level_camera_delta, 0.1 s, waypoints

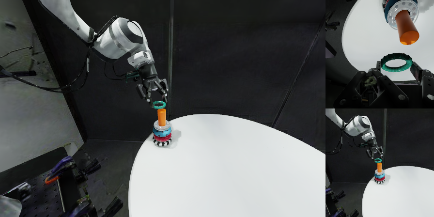R -20 228 466, 33 83 -44, 82 -2 57, 64. Camera 473, -1 48 88, 100 1 0

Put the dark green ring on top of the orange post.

R511504523496501501487
